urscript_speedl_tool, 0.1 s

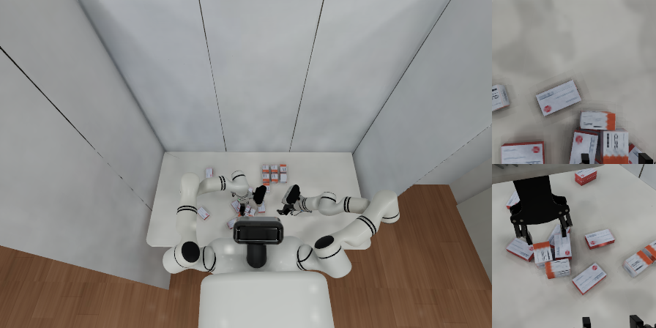R 155 1243 463, -45 85 26, 51 0 86, 48. L -34 1286 474, 4 100 0, -31 2 -95, 59. Camera 1396, -2 87 50, 100 2 0

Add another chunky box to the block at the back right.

speedl(in_tool([-0.007, -0.004, -0.015, 0.00, 0.03, -0.03]), a=5) # right
rq_move(41) # right
speedl(in_tool([0.023, -0.013, 0.013, 0.00, -0.02, 0.06]), a=5) # left
rq_move(0) # left
